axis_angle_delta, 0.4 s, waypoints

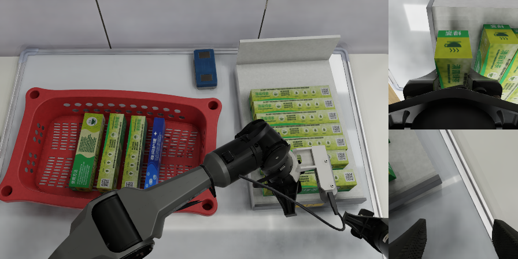R 153 -370 90, 42 -21 -88, -46 -89 -1, 62. L 243 -204 102, -1 -39 -92, 100 4 -2, 27. Camera 7 0 868, 43 -1 -90, -3 -100 0

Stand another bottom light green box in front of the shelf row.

right position: 0.1 0.0 0.0; rotation: -0.57 -0.39 -0.72 0.5; gripper: 6.3
left position: 0.2 -0.4 1.0; rotation: -0.73 -0.65 -0.19 1.6; gripper: 1.0
